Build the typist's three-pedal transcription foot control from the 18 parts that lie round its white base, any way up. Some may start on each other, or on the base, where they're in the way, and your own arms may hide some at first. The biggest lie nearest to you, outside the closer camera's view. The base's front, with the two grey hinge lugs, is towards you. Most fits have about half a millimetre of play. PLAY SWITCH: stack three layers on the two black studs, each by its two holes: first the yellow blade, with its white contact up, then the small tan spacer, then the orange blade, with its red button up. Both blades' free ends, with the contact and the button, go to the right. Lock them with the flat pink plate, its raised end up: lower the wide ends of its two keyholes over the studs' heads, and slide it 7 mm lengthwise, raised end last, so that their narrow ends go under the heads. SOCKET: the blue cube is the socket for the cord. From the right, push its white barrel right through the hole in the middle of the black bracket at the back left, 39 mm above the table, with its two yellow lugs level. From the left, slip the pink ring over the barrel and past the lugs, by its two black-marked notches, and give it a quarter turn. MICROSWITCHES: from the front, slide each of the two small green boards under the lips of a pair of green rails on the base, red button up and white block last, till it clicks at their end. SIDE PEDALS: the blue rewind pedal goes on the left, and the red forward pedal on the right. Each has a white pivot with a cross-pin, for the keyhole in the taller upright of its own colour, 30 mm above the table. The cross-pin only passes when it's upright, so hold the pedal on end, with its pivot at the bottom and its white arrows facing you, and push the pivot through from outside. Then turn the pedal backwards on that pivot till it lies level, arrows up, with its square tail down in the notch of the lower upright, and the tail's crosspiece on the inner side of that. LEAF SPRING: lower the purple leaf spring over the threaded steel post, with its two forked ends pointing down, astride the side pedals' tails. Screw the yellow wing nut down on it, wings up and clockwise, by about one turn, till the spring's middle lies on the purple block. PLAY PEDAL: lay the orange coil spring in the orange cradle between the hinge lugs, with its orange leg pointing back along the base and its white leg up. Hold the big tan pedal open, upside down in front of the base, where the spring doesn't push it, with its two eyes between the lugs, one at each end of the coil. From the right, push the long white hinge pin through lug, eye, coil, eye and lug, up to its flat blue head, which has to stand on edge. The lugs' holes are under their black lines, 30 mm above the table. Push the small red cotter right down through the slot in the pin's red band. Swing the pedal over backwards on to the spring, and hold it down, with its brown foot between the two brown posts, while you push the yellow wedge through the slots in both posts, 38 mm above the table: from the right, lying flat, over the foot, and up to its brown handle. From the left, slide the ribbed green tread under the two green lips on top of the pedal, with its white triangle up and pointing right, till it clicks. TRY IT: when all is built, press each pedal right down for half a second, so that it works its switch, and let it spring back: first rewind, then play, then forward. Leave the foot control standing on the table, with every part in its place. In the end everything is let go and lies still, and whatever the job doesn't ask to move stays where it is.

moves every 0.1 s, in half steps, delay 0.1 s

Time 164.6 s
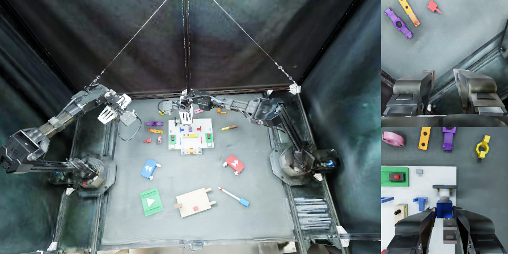C564 R482747376474596500504501400024 L415718363500600499564500577025

R489504497
R485502498
R482500498
R485500498
R485502498
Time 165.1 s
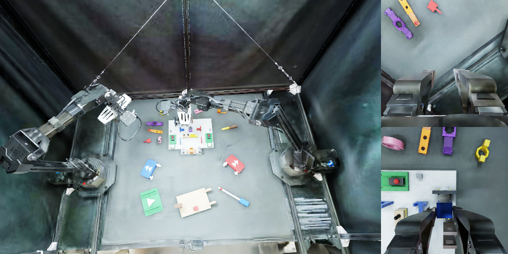C564 R480748376474597500504501400024 L415718363500600499564500577025

R483500496
R486502496
R486500496
R488500495
R489500497
